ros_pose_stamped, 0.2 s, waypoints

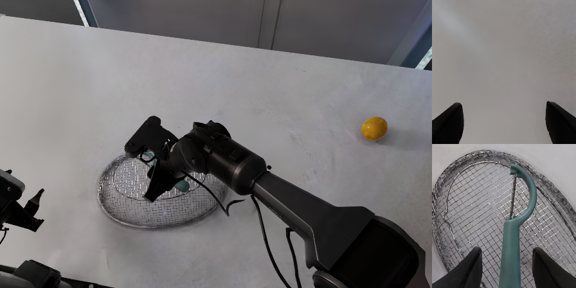R 273 153 123, 16 47 -87, 95 -32 0, 41. L 192 442 90, 79 12 -61, -23 -85 -47, 70. Camera 6 -13 732, 49 10 -86, 19 -98 0
right_pose: {position: {x: 0.2727, y: 0.1530, z: 0.1227}, orientation: {x: -0.787, y: -0.562, z: -0.205, w: 0.149}}
right_gripper: {position: 0.0413}
left_pose: {position: {x: 0.1920, y: 0.4423, z: 0.0902}, orientation: {x: -0.870, y: 0.213, z: -0.409, w: 0.172}}
left_gripper: {position: 0.0696}

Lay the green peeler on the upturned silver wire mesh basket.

right_pose: {position: {x: 0.2586, y: 0.1041, z: 0.1678}, orientation: {x: -0.791, y: -0.561, z: -0.198, w: 0.143}}
right_gripper: {position: 0.0487}
left_pose: {position: {x: 0.1919, y: 0.4422, z: 0.0903}, orientation: {x: -0.870, y: 0.213, z: -0.411, w: 0.171}}
left_gripper: {position: 0.0701}
